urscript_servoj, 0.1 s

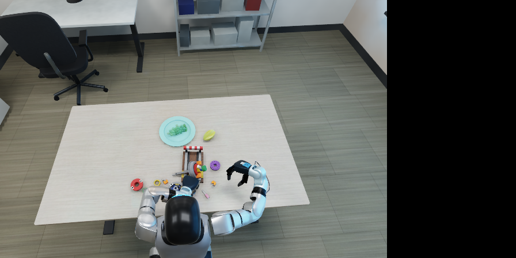R joints -27 -62 -3 38 9 -52 63, 228 -259 149, -63 53 -57, 65 76 -1, 44, tips -56 55 113, -54 107 120, -62 49 36. L joints -69 10 -96 3 -22 63 38, 238 -51 20, -6 -5 -100, 78 -62 -1, 34, tips 3 60 124, 3 102 131, 42 42 54. Camera -154 -32 1215, 56 -3 -83, -7 -100 -1
servoj([-0.4743, -1.0813, -0.0553, 0.6547, 0.1643, -0.9062, 1.1010]) # right
rq_move(141) # right
set_thumb([-0.056, 0.055, 0.113]) # right
set_index([-0.054, 0.107, 0.120]) # right
set_middle([-0.062, 0.049, 0.036]) # right
servoj([-1.2056, 0.1741, -1.6690, 0.0598, -0.3871, 1.0964, 0.6566]) # left
rq_move(164) # left
set_thumb([0.003, 0.060, 0.124]) # left
set_index([0.003, 0.102, 0.131]) # left
set_middle([0.042, 0.042, 0.054]) # left

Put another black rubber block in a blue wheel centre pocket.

rq_move(128) # right
rq_move(156) # left
set_index([0.003, 0.102, 0.130]) # left
